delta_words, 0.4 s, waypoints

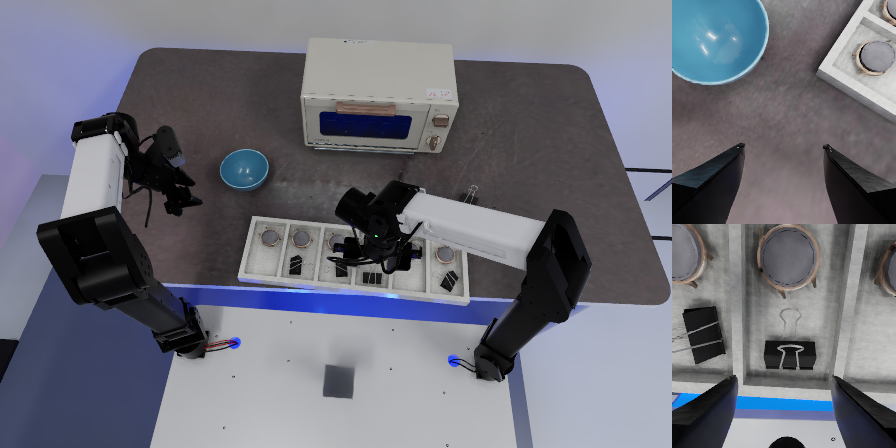R 91 783 339, -2 100 2, 100 2 -7, 58. L -292 718 478, 42 88 21, 44 1 -90, 49. Camera 857, 1 87 49, 100 -2 0

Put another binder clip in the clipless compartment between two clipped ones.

R right 3 up 7 near 2 tipnear 1 tipright 1 open 1 L right 0 open 1
